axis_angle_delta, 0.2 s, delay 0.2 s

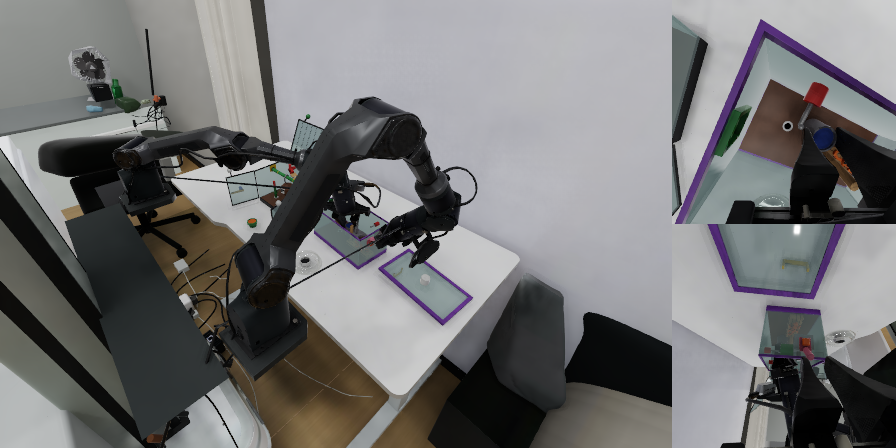R 366 -262 133, 7 67 -74, -100 2 -7, 22. L 416 -101 55, 27 -3 -96, 39 -91 13, 34. Camera -149 -625 653, 55 57 -61, 72 -69 0

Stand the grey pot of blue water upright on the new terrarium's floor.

right position: 0.0 0.0 0.0; gripper: 2.3
left position: -0.2 0.3 2.0; rotation: 0.55 0.51 -0.66 0.7; gripper: 2.4
